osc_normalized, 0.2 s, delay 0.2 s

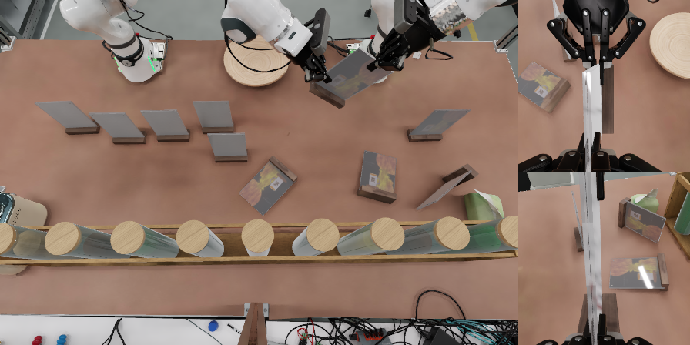R 322 216 370, 14 69 -71, 98 -19 0, 7. L 342 318 447, -8 -47 -88, -98 19 -2, 7. Camera 874 19 1046, -35 0 -94, -1 100 0

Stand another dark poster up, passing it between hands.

[0.000, 0.000, 0.000, 0.000, 0.000, 0.000, -0.05, 0.002, 0.007, 0.000, 0.004, -0.002, 0.001, 1.00]
